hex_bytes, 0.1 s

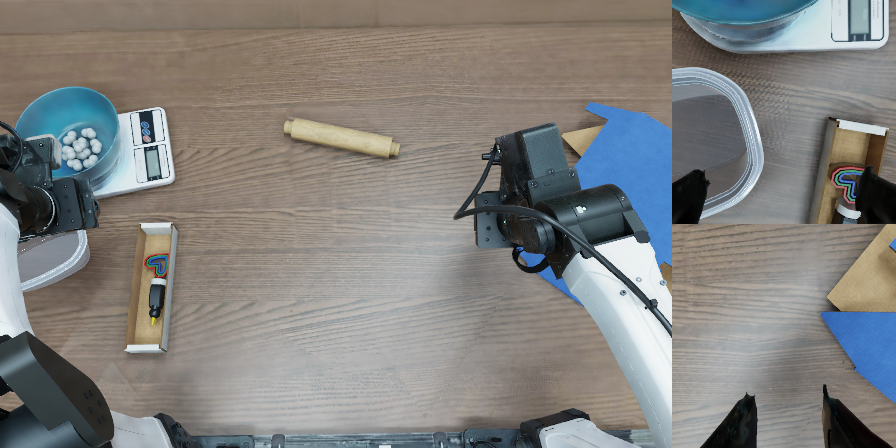R 211 707 279, -1 92 40, 100 0 3, 29. L -388 744 303, -3 94 35, 98 -5 20, 66. Camera 900, -1 93 36, 100 1 0

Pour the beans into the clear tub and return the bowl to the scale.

800800800800800800ACE86F7B283A7F08787BD4F0
